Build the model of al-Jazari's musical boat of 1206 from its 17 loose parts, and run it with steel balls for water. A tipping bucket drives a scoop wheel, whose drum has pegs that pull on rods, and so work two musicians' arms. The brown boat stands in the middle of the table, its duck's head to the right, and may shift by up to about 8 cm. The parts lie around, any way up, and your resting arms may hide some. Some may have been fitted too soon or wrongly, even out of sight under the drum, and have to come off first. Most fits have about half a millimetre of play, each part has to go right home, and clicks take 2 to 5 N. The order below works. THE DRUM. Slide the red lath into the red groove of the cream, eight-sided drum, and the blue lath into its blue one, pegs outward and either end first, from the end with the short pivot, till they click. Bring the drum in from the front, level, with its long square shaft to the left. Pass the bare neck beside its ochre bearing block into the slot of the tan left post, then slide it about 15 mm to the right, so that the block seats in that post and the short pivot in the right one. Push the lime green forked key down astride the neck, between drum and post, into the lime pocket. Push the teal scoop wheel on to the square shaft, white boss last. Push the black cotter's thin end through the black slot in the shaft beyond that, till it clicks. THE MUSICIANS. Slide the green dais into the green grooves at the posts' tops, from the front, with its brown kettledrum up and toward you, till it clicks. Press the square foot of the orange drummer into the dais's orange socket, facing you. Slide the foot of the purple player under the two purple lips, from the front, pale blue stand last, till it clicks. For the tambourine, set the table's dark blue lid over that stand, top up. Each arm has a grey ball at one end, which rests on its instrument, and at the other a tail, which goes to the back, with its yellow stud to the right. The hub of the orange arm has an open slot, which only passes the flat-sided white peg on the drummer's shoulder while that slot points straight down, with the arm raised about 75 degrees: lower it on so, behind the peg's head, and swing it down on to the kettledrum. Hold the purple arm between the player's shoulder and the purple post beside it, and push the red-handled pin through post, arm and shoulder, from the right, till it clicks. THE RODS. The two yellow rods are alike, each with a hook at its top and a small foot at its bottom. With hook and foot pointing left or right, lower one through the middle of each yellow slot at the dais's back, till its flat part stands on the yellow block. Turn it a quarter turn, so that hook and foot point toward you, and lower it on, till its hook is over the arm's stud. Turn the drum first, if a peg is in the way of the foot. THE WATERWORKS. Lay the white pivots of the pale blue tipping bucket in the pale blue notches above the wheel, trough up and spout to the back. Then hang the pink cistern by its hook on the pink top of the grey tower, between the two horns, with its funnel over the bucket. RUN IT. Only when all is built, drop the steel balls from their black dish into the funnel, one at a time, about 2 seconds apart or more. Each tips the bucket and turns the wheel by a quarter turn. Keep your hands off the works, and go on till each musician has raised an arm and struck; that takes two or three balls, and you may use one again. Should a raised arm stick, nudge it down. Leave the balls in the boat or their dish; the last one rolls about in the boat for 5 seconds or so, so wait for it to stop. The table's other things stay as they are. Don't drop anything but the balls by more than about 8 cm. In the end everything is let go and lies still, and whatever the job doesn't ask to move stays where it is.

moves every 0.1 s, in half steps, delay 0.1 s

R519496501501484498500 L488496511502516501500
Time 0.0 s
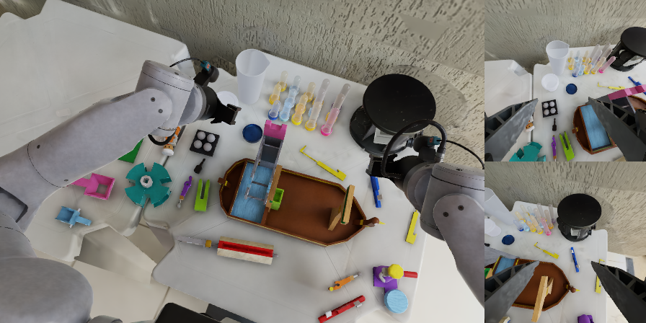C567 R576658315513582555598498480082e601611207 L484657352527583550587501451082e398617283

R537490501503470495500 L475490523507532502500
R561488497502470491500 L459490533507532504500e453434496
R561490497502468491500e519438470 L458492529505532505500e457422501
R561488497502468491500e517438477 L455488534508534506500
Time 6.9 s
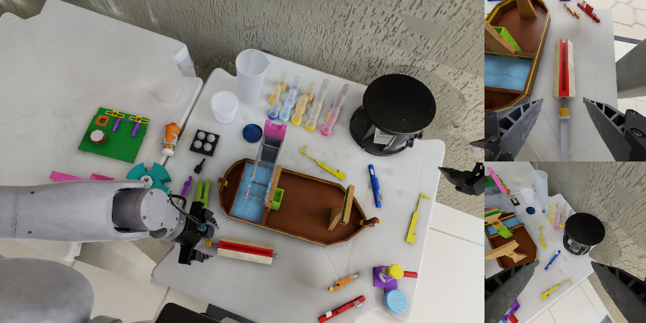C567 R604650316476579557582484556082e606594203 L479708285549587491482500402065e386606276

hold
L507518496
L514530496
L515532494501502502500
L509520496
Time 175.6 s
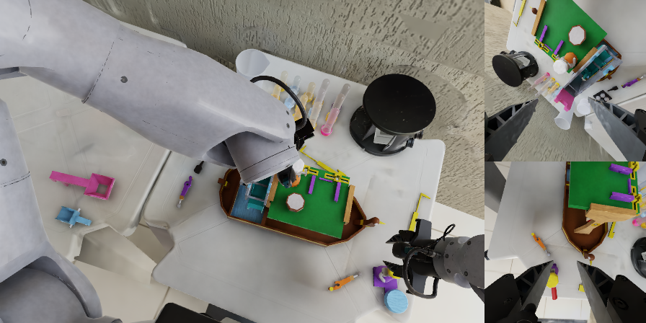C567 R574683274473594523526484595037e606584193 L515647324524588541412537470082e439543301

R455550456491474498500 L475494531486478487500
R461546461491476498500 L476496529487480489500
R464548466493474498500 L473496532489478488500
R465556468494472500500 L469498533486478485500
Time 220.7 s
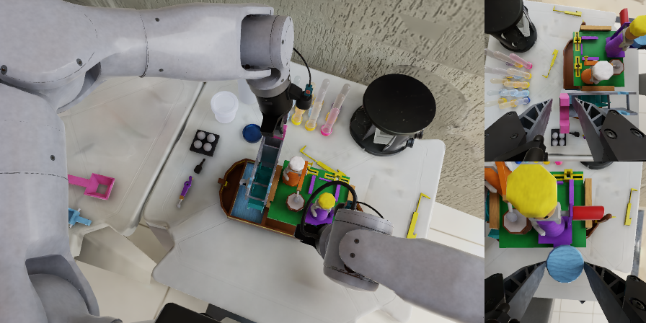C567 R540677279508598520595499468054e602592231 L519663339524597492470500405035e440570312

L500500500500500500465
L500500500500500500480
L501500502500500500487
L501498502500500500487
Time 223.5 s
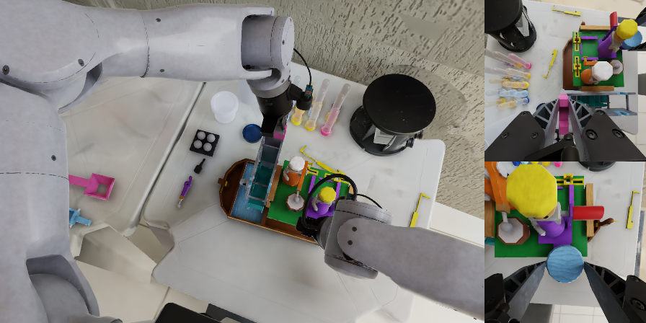C567 R541679283508598520595499468054e601591234 L519663338524597491470499405014e440570312

R503500512
R503500512
R504500509
R503500510
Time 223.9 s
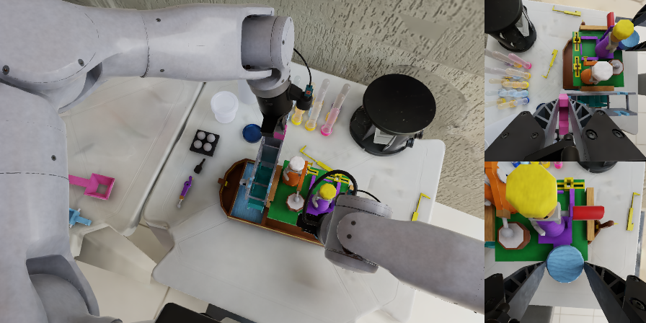C567 R542679285508598520595499468054e601589235 L519663338524597491470499405014e440570312

R503500510502500501490
R502500508
R504500507
R506500509
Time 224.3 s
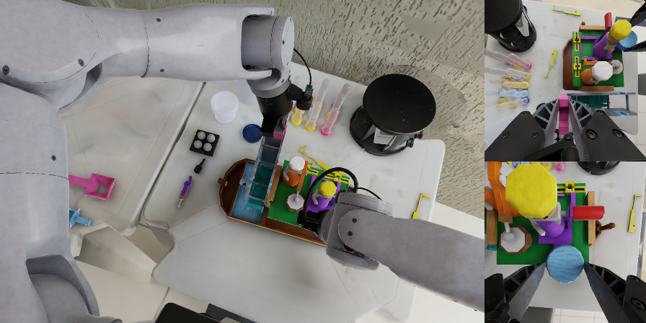C567 R542679287507598521595500468054e601589235 L519663338524597491470499405014e440570312

R504500507
R502500508e498492507
R503500512502500499490e498492509
R506500515503500497490
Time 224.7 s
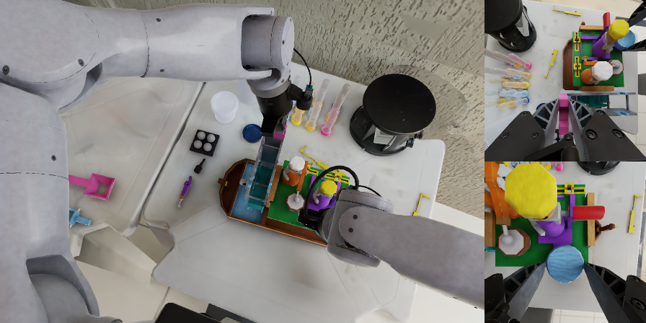C567 R542680287507598521595500468054e601588236 L519663338524597491470499405014e440570312

R505500513
R504500514
R504500514
R505498513502500499490
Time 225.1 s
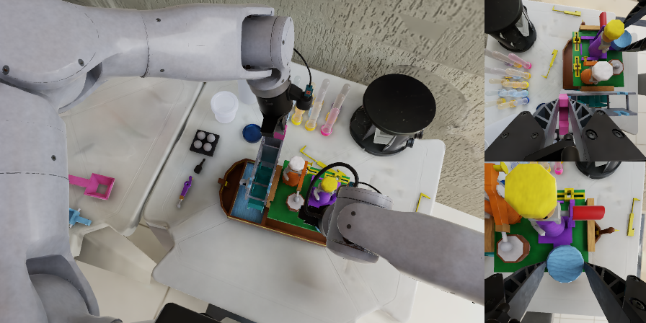C567 R543680290508597522595499468054e600588237 L519663338524597491470499405014e440570312

R503498510
R503498510
R504500514
R504500515504500499490
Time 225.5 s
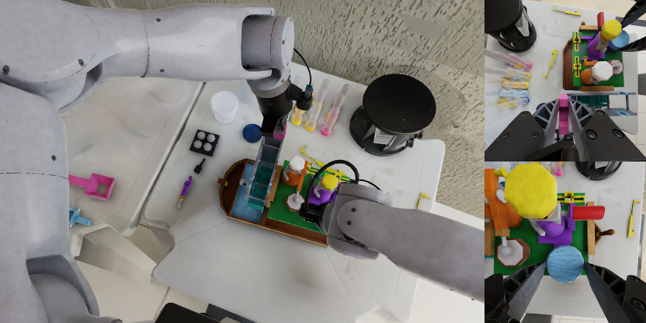C567 R543680291508597522595499468054e600588237 L519663338524597491470499405014e440570312

R504498514
R503498512
R504498514
R506498515
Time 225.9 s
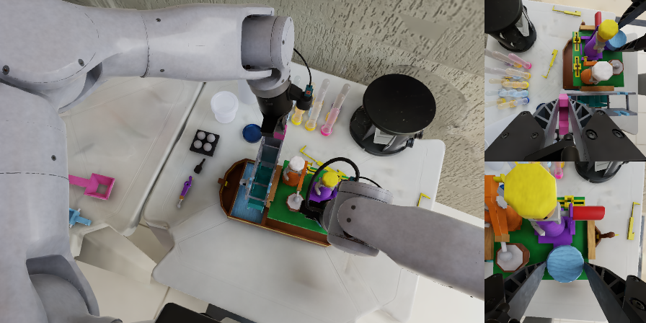C567 R544680293508597523595499468054e600588238 L519663338524597491470499405014e440570312

R503498512
R503498512
R504496514
R503496512
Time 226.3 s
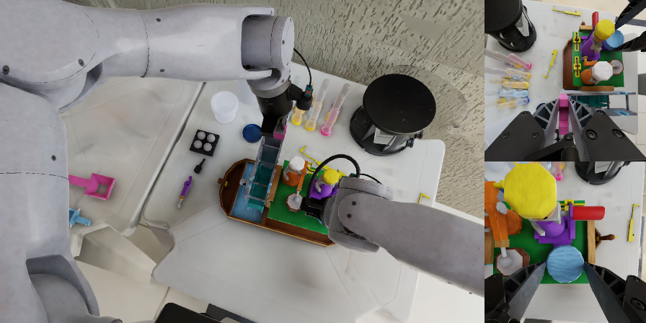C567 R545680294508597523595499468054e600588238 L519663338524597491470499405014e440570312

R502498508
R502498506
R502498506
R502498506
R501498504
R501498504
R501498504
R501498504
R500498500502500499514
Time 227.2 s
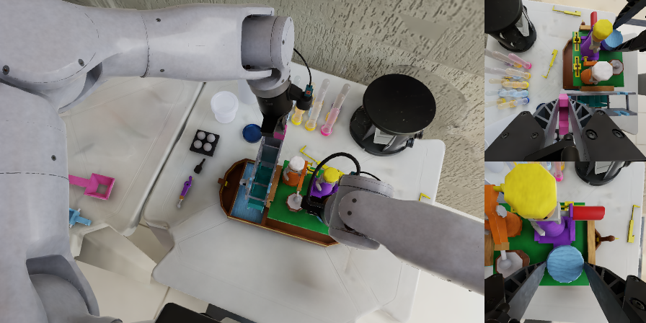C567 R545680295508597523595499468054e599588239 L519663338524597491470499405014e440570312

R499498498500500500509
R498480492498500501506
R495464483
R494454485
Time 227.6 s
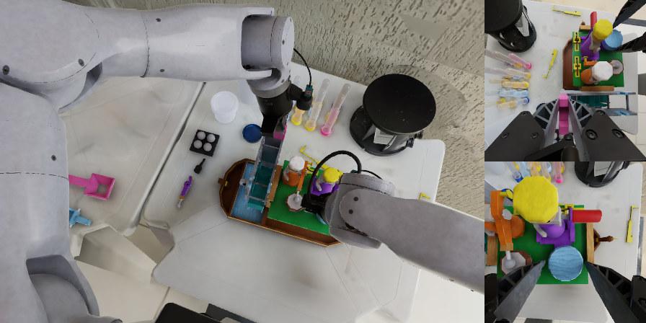C567 R545677295509597523595499467062e600587238 L519663338524597491470499405014e440570312

R496454485
R497448482502490506500 L501500502500500500516
R499442482503480512500 L502500501500500500516
R514440484506476515521 L497480503500500500512
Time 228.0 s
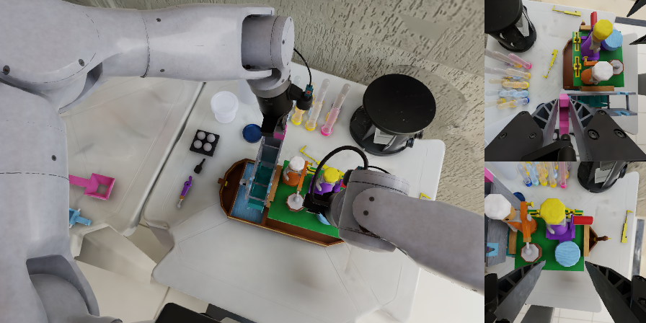C567 R543667292504597524596502473062e602582232 L519663339524597491470499405021e440570312

R526440489506476517521 L491462504
R553446490508474516511 L488448509
R573448494510472516500 L487448507
R583466493509480512500 L480452509502490499500
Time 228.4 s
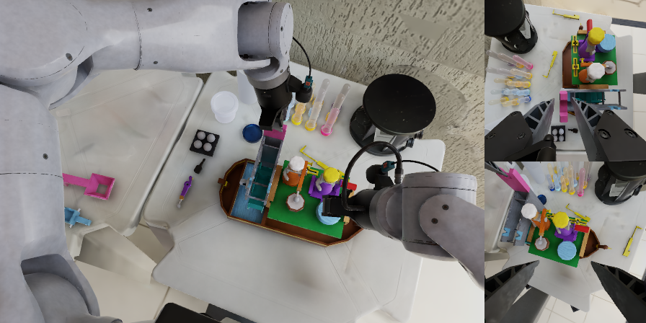C567 R549655291486595528599515497082e607579214 L518657339524597491470498405028e438567311

R584478497508486508500 L474454511501480498500
R579486492506486507500 L472452511501478496500
R552494493503494505500 L484466508501486498500
R552498493503496503500 L476486512504486493540
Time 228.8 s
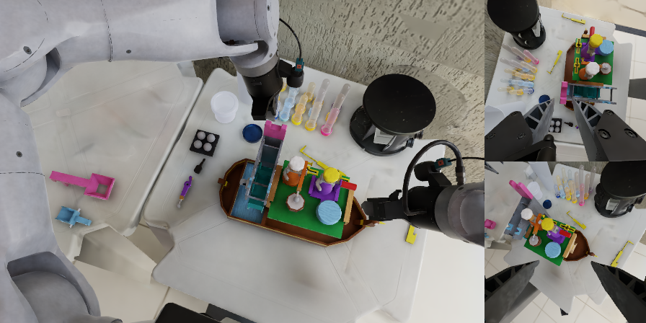C567 R564650291477592532597520512082e606581197 L513649341526596494481499402028e430564309

R561498495506488500500 L462498514506482490540
R578498496508488500500 L449502517505478488531
R552496495504492501500 L467502509504486491512
R551498505508494498500 L464516511504486491500e457506484
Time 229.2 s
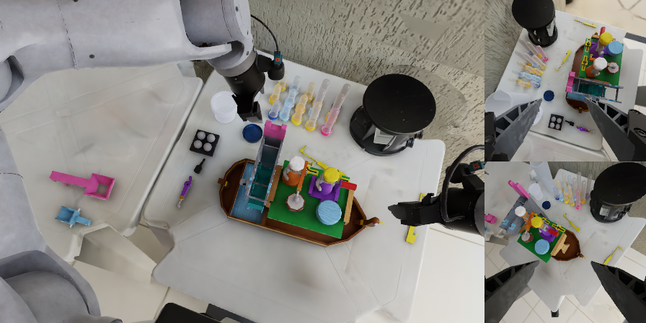C567 R575649291474590535596520522082e606581192 L506648344532595502493505400071e420566307

R560498517513488495500 L459528517505482486500e447514481
R571502519513486493500 L445536520507480486500
R542504510507492496500 L466522511504488491500
R528508522509492494500 L471534508502488491500
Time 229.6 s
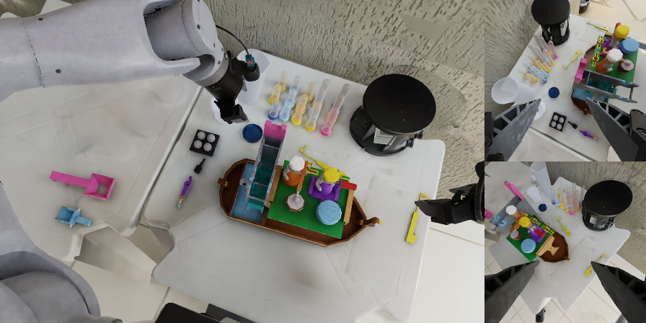C567 R588648294474588540594513531082e605581191 L498653348540591511505509401073e410569303

R531510539514486490500 L469548516505484486500
R537514546513486488500 L458562513502480485500
R531516548512484489500 L466566511502480485500
R523516548512484491500 L473570509502480485500
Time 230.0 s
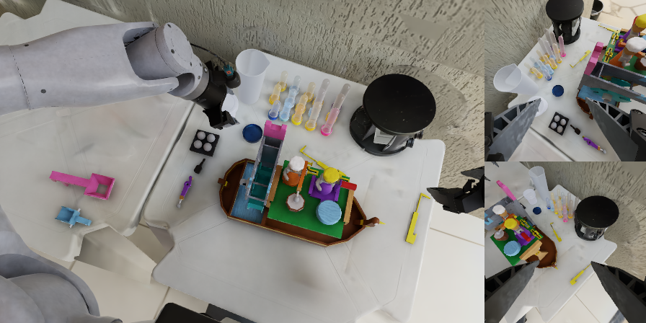C567 R595648303477585548591502541082e606580196 L492662352547586519518512402073e403575300

R523516550512484491500 L477574506501480487500
R513516528507490494500 L482550501498486492500
R515510519507490494500 L490550503498486492500
R520506522510486491500 L499560511501482489500
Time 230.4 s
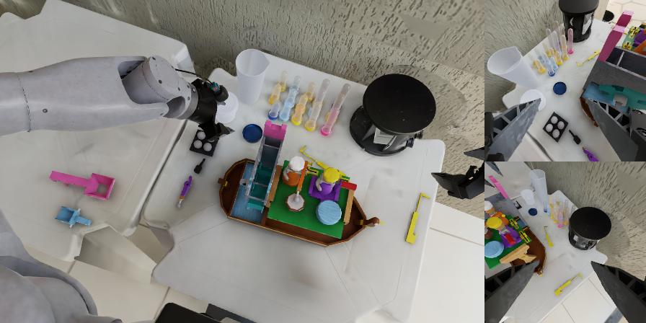C567 R600650312477582553587492550082e607579203 L489674353552581527531511406073e400582298

R527506526512484491500 L497576505501480489500
R516508514507490494500 L500552500500488492500
R506510500 L506552500498488492500
R495508497 L517558510499482490500
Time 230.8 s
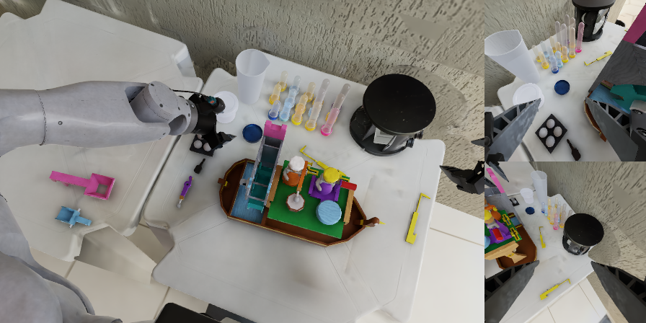C567 R604649316477579557582484555082e607578205 L488685355554578533541510409073e402587299

R495506497 L517574502497480490500
R495506497 L512550499498486494500e517542504
R495506497 L517550502497486495500e522544505
R497506497 L526552512496480493500
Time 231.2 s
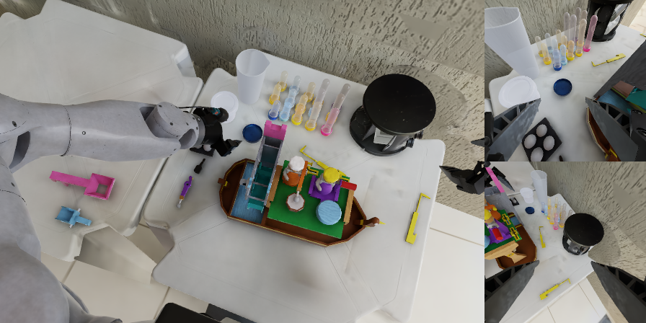C567 R604650316477579557582484556082e607578206 L492697357554574541555506416073e408596301

R498504499 L527554508496482493500
L522540505498488494500
L517532508497488497500
L515524511497488497500
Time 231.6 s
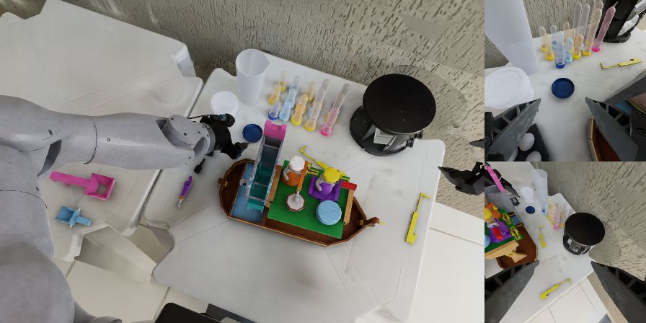C567 R604650316477579556581484556082e607578206 L496707359552573545564502423073e414604303

L515518511499490496500
L512516507499492498500
L510512506498494499500
L510508506499494498500
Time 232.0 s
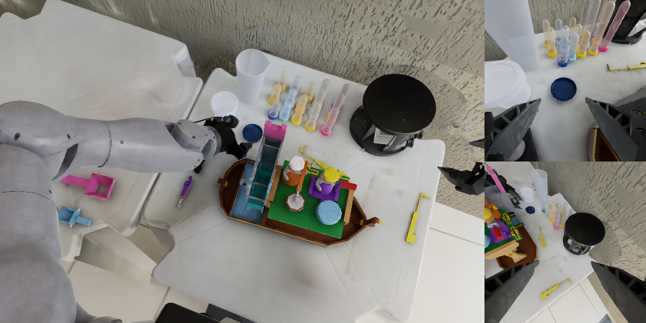C567 R604650316477579556582484556082e607578206 L498711360550572548569500428073e417607303

L508506506
L509508504498496499500
L508506506
L507506504499496498500
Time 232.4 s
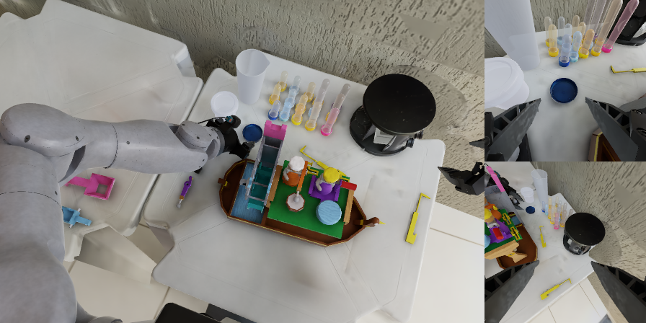C567 R604650316477579556582484556082e607578206 L499713361549572549572499430073e420609303

L504504501
hold
L503498503
L503498503
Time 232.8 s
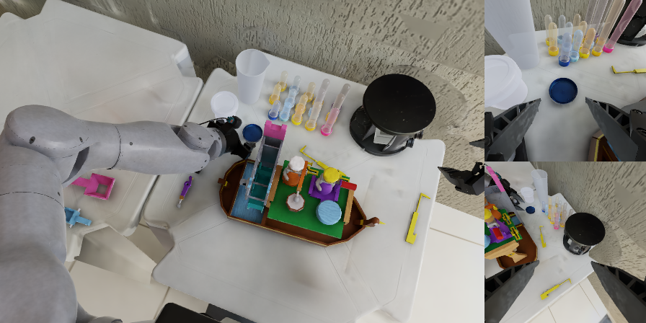C567 R604650316477579556582484556082e607578206 L500714361548572550573498432073e421610303

hold
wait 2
L509512510
L517520516498498501500
L519520516
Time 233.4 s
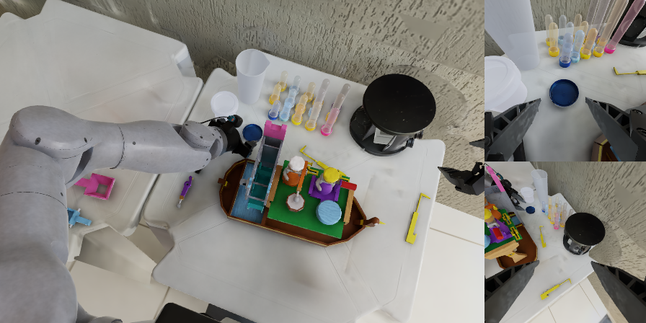C567 R604650316477579556582484556082e607578206 L501715363548572550573498432073e423611303

L511512510
L506512507
L506514507
L508514506
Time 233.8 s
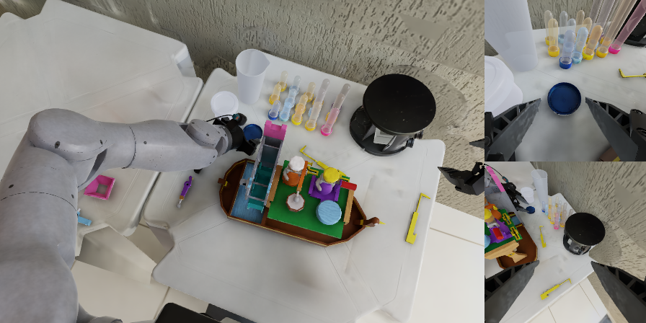C567 R604650316477579556582484556082e607578206 L503717365548572550574498433073e427614303

L505508503
L505506503
L505508503
L505508505
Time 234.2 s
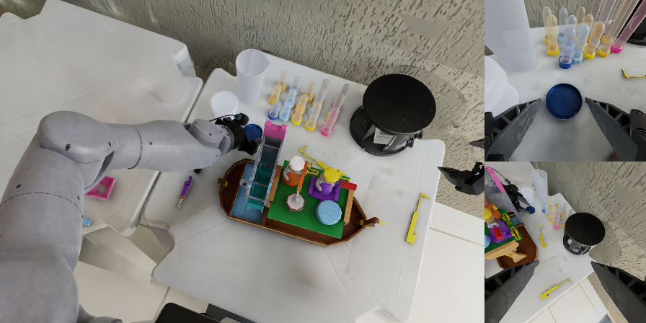C567 R604650316477579556582484556082e607578206 L504719366548572550574498432073e429615303

L505508505
L505508505
L502506501500498500460
L500502500500498500460
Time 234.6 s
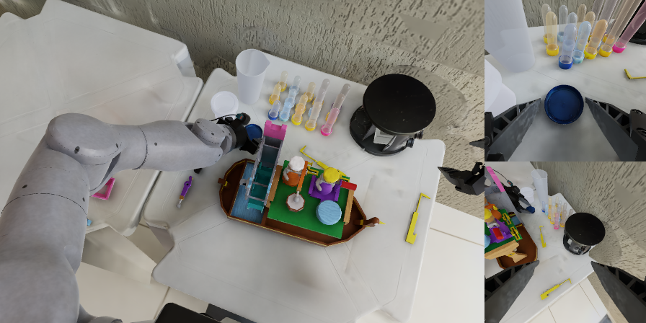C567 R604650316477579556582484556082e607578206 L505720368548572550574498433066e431616303

L499502498498500501460
L499502496498500501460
L499502496500500500460
hold
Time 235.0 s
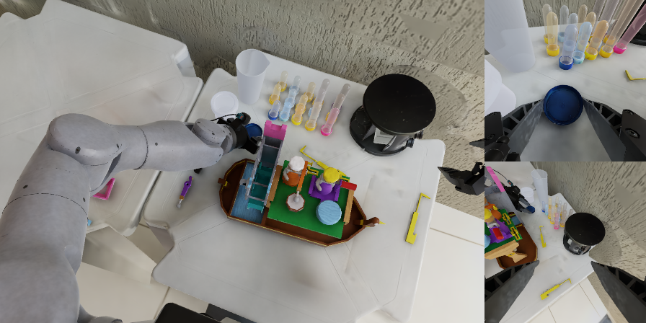C567 R604650316477579556582484556082e607578205 L506720368548572550574497433059e432616303

hold
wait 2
R473500484506498507500 L498490501
R447498470509498512500 L498476501
R439500458510500514500 L501466504
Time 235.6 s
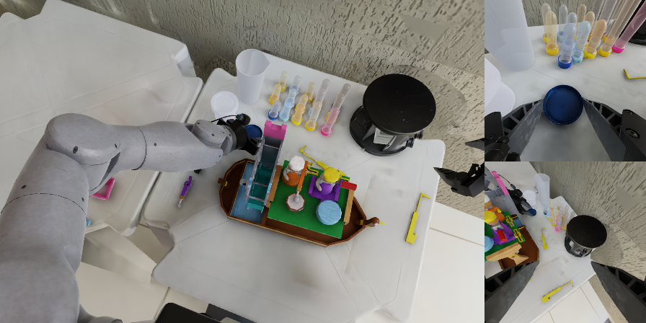C567 R600650315474577558581485556082e607579203 L505720367548573550574497433059e431616303

R464500472506500509500 L502472508
R467500467506502509492 L502474506497502497490
R456494460511502512492 L501468504495504495490
R445496448512502513495 L502458508494504493490
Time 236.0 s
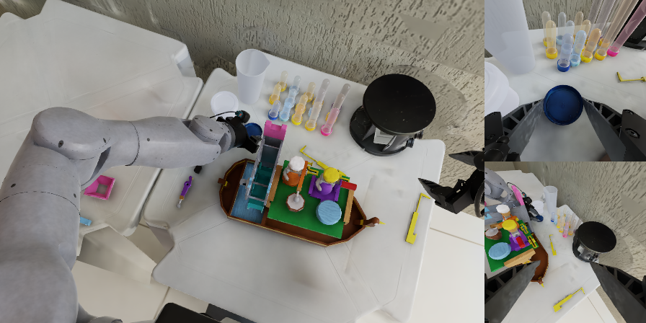C567 R590649308469571563582487555077e606581194 L505716366549573548573495432059e428613304

R469498467506504509500 L504470507497502495490
R468500465507504511500 L499472504491504490490
R459500455512506515500 L498470494484506486490
R452504442513506517500 L490462501484504486490
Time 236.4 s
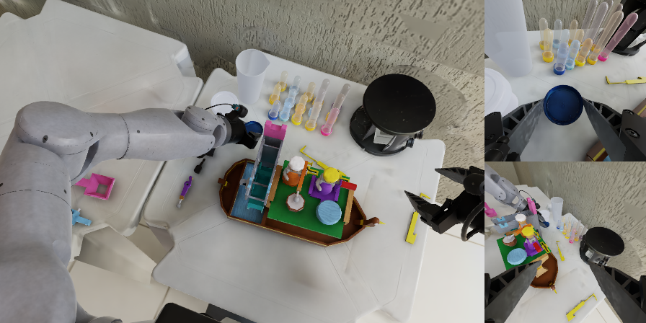C567 R581649301464564568584490553074e603584183 L505711365555573540570486430059e424610304

R473504461509506510500 L497472503489504490490
R472508464509506512500 L491472498489504490490
R459510455514508515500 L488468487482504488490
R452516444515508517500 L480464487480502489490
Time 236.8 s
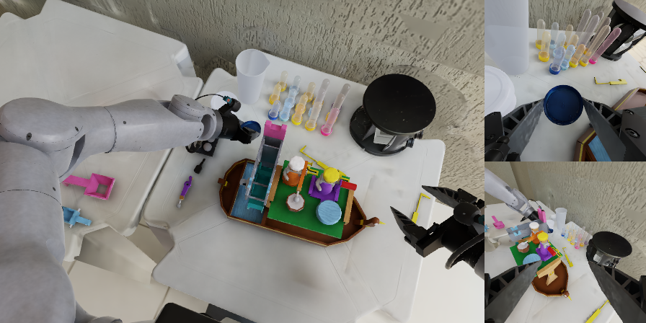C567 R573649293461553575587493549074e598586173 L503706362562573529566472430059e420607304

R450518449515508519500 L480462478480502489490
R449520453513510519500e483488473 L476462473480502489490
R444522452513510517500e490484486 L474464472479502489490
R462518466505504511500 L484474488488500493490
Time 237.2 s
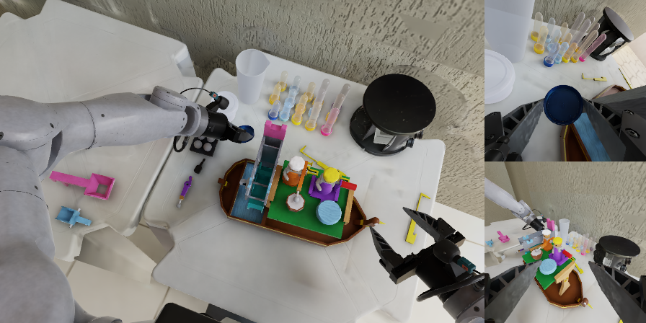C567 R564651285460540583590498544074e594585166 L499701356567572518562458434059e414604303

R460518473503502512500 L483472484488498493490
R446512477512506513500 L478464464481500490490
R429518467512506515500 L467460461479500491490
R451514478505502511500 L480472478488500495490
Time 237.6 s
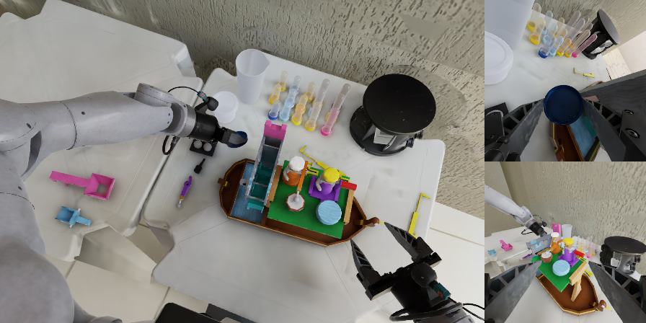C567 R554654279462528588592503539074e595584167 L494695348572569506559445441059e407600300

R450512484503500510500 L479470476489498497490
R441506486509502512500 L475462459480498495490
R423510481510500514500 L466458455480496493490e452484467
R443510486504498509500 L476470471488496495490e466492474
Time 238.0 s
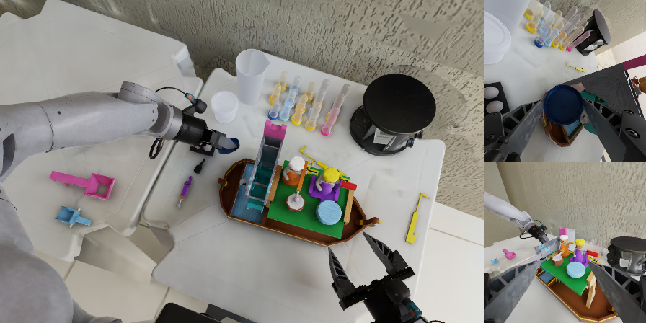C567 R544656276464520591593508535074e600586177 L488689340574568498558436449059e401597296

R437510487503496512500 L479468468486496495490
R432504493509500512500 L476460457483496496490
R410512486506494515500 L470454456482496494490
R435510488503496512500e496554555 L481468474489498497490
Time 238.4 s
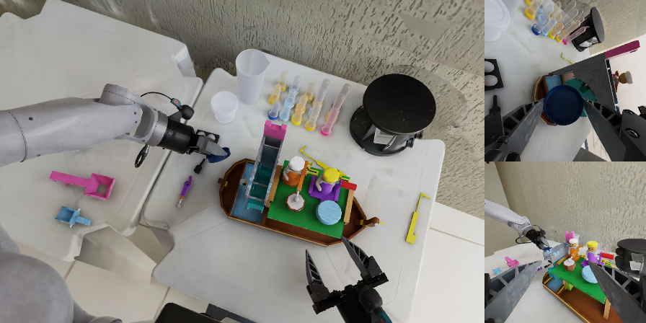C567 R533657275465511593593513534074e606591200 L483683331576565492557429459059e393594290

R442508501504498514500e488558540 L481468474489496497490
R446506516506502517500 L479458460484494496490
R431502520509500520500 L471454454483494496490
R450502513505498513500 L482466470489496499490
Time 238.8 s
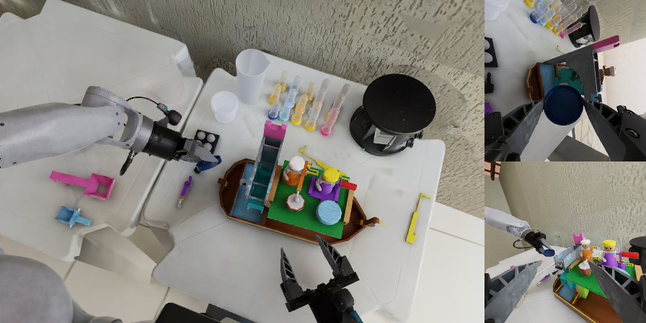C567 R523657276465505593592520534074e604602210 L479677324577562488556424468059e388591285

R474502503502496506500 L484466471489494499490
R496500501 L483456459483494496490
Re500504485 L478450454483492496490
Re499504482 L487464472491494498490
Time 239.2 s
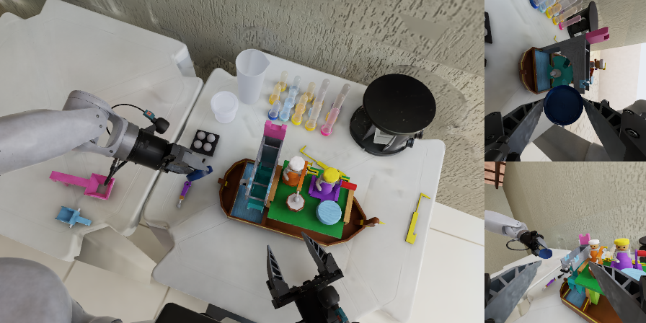C567 R517657277463500593590524536074e601609215 L474669314579559483556419482059e382587277

R504502501 L491464471489494499490
R504502501 L491452459483492496490
L488448454483492496490
L492464471489494497490
